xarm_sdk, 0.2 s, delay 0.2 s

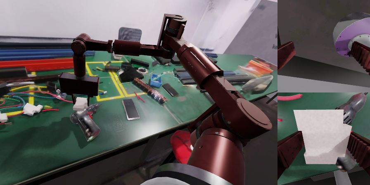R 602 -336 105, -1 -1 -100, -74 -68 1, 61. L 317 414 -31, -31 1 -95, 0 -100 -2, 92. Base. Head -54 46. Camera 160 -42 633, 35 -71 -61, -77 -59 24
right.set_servo_cartesian([601.8, -335.7, 104.6, 179.2, 0.1, -47.4])
right.set_gripper_position(562)
left.set_servo_cartesian([316.8, 413.8, -31.4, -179.1, 18.3, 0.3])
left.set_gripper_position(850)
base.move(0.0, 0.0, 0.0)
head.move(-54.1, 45.9)

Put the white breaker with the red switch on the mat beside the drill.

right.set_servo_cartesian([591.9, -229.8, 105.0, 179.5, 0.1, -47.1])
right.set_gripper_position(185)
head.move(-54.0, 45.8)
